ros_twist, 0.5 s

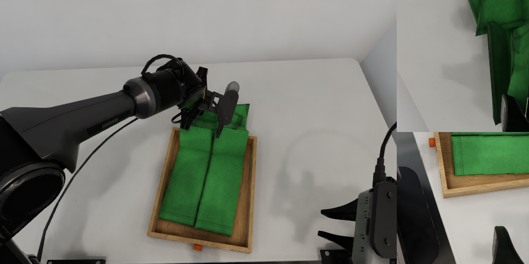R 72 -176 224, 29 50 -82, 93 -36 11, 25. L 388 16 108, 44 -8 -89, -83 34 -44, 11. Camera 17 6 621, 49 2 -87, -3 -100 -4

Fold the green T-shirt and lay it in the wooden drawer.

right_twist: {linear: {x: 0.000, y: 0.000, z: 0.000}, angular: {x: 0.00, y: 0.00, z: 0.00}}
right_gripper: {position: 0.026}
left_twist: {linear: {x: -0.127, y: 0.041, z: 0.097}, angular: {x: -0.06, y: -0.43, z: 0.05}}
left_gripper: {position: 0.000}
